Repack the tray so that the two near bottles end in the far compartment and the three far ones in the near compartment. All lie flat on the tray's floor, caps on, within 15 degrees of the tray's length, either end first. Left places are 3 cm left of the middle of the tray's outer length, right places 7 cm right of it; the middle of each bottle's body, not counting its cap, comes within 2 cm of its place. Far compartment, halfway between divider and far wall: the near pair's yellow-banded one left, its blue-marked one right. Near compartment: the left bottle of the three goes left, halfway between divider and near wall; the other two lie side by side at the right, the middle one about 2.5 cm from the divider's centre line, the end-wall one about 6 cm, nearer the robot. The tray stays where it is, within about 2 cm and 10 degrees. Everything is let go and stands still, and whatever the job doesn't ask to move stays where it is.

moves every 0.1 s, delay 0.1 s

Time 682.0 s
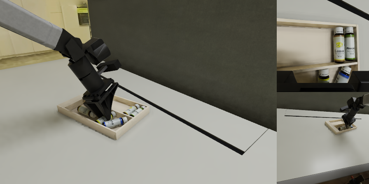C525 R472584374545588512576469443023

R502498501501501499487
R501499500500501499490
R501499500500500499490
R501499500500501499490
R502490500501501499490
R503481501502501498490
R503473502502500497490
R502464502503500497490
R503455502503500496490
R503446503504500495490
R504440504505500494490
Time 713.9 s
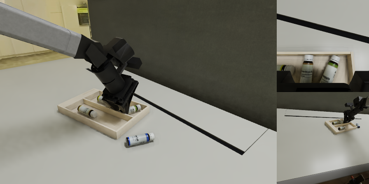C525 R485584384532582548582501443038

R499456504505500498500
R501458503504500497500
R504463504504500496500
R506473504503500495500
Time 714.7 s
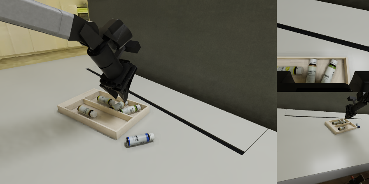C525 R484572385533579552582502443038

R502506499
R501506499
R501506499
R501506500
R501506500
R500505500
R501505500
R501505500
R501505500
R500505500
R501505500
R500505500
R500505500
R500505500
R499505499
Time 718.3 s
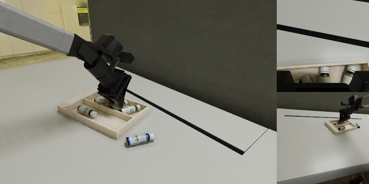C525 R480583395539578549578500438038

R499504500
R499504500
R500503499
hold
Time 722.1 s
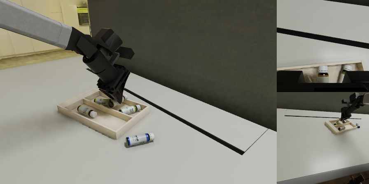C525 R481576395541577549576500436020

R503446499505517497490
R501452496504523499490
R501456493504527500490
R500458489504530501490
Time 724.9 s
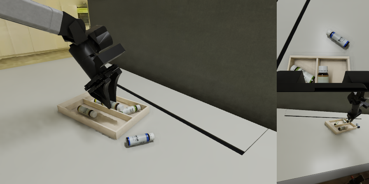C525 R478573375559577476446516417020

R499498498
R499497498
R499497498
R499497497
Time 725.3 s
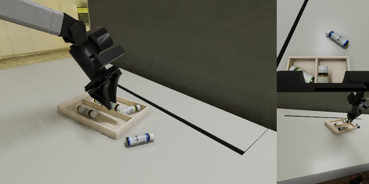C525 R479574375559577476445516418020

R499497498
R498497498
R498498498
R499498499
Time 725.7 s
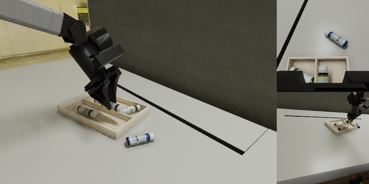C525 R478573375559577475444516418020

R499498499
R499498499
R500498500
R500498500
R500498500
R500497500
R500498500
R500498500
R500498500
R500498500
R500498500
R501497500
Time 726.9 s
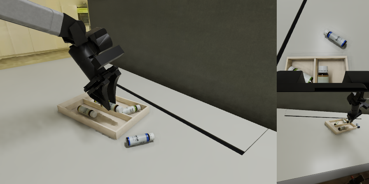C525 R478574374558577474444515418020

R501497501
R501496501
R501496501
R502504501
R502511502
R503516502
R505519504501501499490
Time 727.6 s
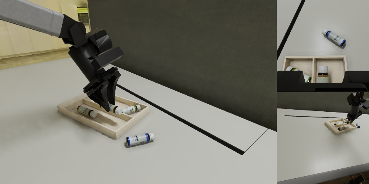C525 R477575373558577474444514418020

R506521505
R506525505
R506530505
R505535504
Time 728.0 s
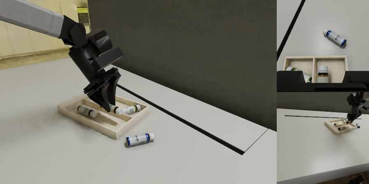C525 R478575374559577475444516419020

R504536503
R502533502
R502527501499501501514
R503523502499500500510
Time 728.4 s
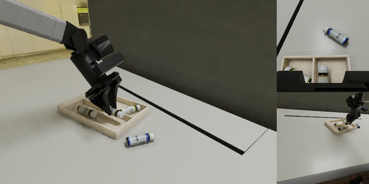C525 R478579374558577474444515419022

R503522502500500500508
R503522502500500500495
R502520502
R501514501
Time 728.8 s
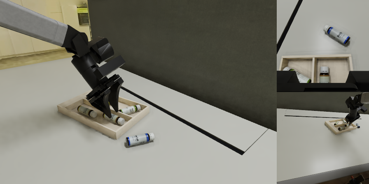C525 R479583375558577474444515419030

R501505501
R503496503
R504489503
R504481504502500498500
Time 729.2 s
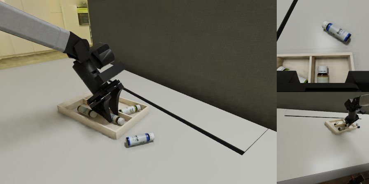C525 R479585375559577474444515419029

R502475502
R499471499
R497464497
R495458495
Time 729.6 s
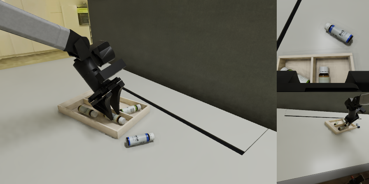C525 R480583376559576474444516419029

R496446496500495500508
R497433497500491500508
R499435499498483501505
R499444500496477503500
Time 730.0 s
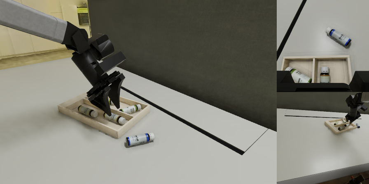C525 R480574376561576477448516416039

R499460502494472505500
R500473502493470506500
R504478504495470505500
R507477506496469503500
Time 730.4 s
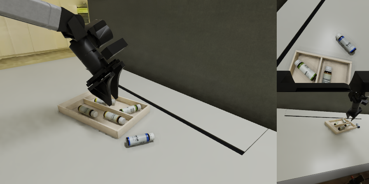C525 R479570377561578486470506405038

R510476508498469502500
R510475510499468501500
R510475511499468500500
R511476511500468499500
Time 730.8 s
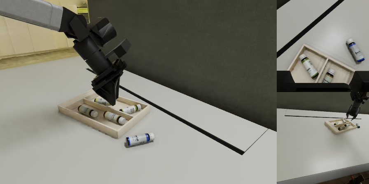C525 R481570378559581499496501400038

R511479512500468498500
R511483511500468498500
R510488510500469498500
R509492509500472498500
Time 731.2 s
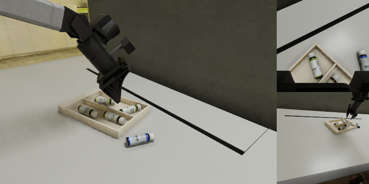C525 R483569380557581513523500403038

R507496507500476498500
R505498505500482499500
R503502503499485500500
R502506502499487501500
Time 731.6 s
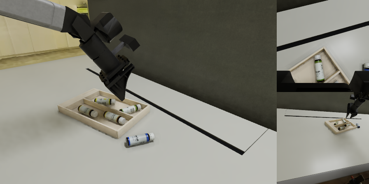C525 R485569382556580523539499408038

R502508501499487501500
R502510500499488501500
R502506499499491501500
R502503498500493500500
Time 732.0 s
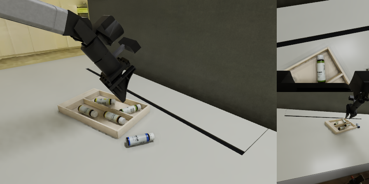C525 R485571383553581526547498412038

R502501498500495500500
R502500498500496500500
R500500497500496501500
R500501497500497501500
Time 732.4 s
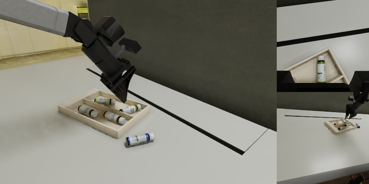C525 R485571383553580528549498413038

R500501497
R500501497
R499501499
R498501500
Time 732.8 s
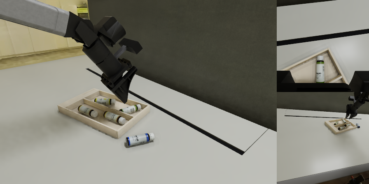C525 R486571382552580529550498414038

R498500500
R498501500
R498501500
R498501500
R498501500
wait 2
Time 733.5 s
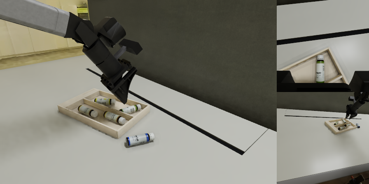C525 R485572382552581529551498414038

R500498500
R501498500
R501497500
R501497500
R501497500
R501497500
R500497500
R500498500
R505503507502500497500
R509509514504499495500
R514515517505499493500
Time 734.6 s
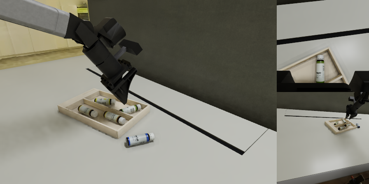C525 R487571383553579530551499414038

R516524517505499493500
R512534514503499496500
R507540510501499498500
R502539507
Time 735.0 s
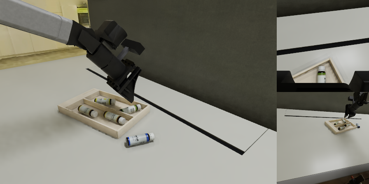C525 R491576387558574534551500414038

R502532506
R501521505
R499517504
R497517502
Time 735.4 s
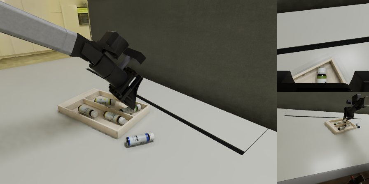C525 R493580388560572535551500414038

R495518501
R494519501498499503500
R494519500498499503500
R494518500498499503471
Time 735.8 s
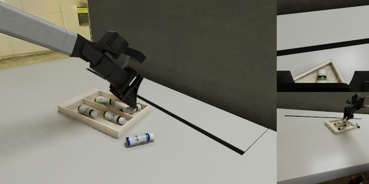C525 R493581388560572535551500414038

R496512501498499502471
R498504502499499501485
R499502501499499500491
R499502501500500500491
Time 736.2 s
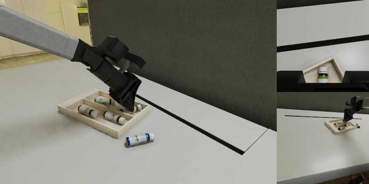C525 R492583388559573535551500414020

R499502500499500501491
R499493501500500500490
R499483501
R498475499
R497466498
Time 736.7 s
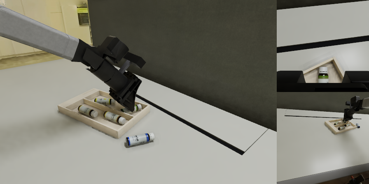C525 R492583388558573535551500414020

R498456498501500499490
R499447498502500497490
R501440499503500496490
R502432500504500495490
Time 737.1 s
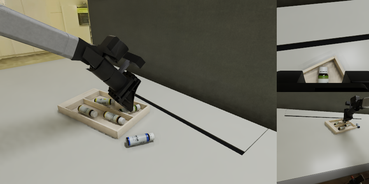C525 R491583388557575534552499414020

R503429499505505494490
R504429498505510494490
R502435495505517494490
R499442491505524495490
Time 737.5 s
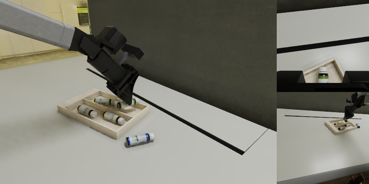C525 R490576388559574532548499413020

R496448486504528497490
R493453481503531498490
R490456475502533498490
R489457472501533498490
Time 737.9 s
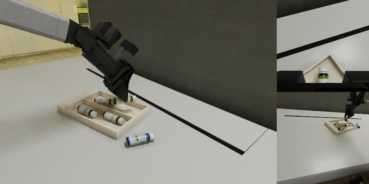C525 R486574386563576517527499404020

R488456471502534497490
R488455471502534496490
R487455471503534495490
R486456471503533494490
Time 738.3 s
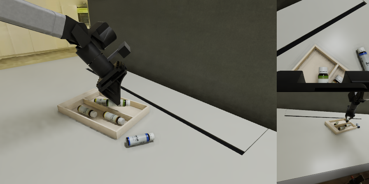C525 R481573380563577496500495400020

R486461471503533494490
R486465471503533494490
R489472474504531493490
R492476478504528492490
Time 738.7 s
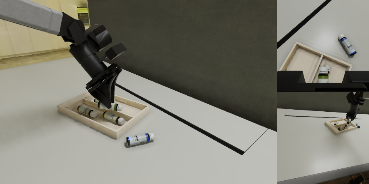C525 R476573374560577478473494404020

R495479482504524492490
R497480486504519493490
R498483488503515494490
R500486489502512494490
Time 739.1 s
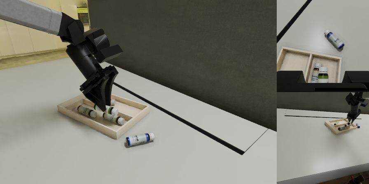C525 R474574372558576470457498410020

R500488490502511495490
R500491491501510495490
R499494490501509496490
R499497490501509496490
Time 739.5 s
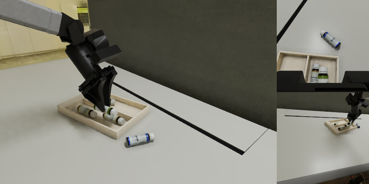C525 R474573371558575468450501413020

R499497490500507497490
R500494491500506497490
R501492492499505497490
R501493492499504497490
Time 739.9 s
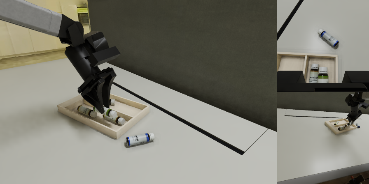C525 R473575371557575466448502415020

R501492492499504498490
R501492492499504498490
R501493493499503498490
R502493495
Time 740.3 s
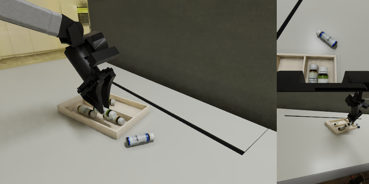C525 R473574370557574464446501416020

R502493497
R502493498
R502493499
R502493500
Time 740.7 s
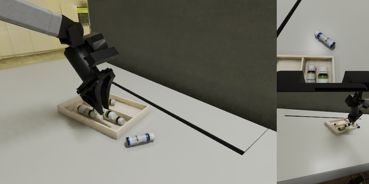C525 R473575368557574463445500416020

R502492502
R502492502
R502492502
R502492502
R502492503
R502493502
R502495502
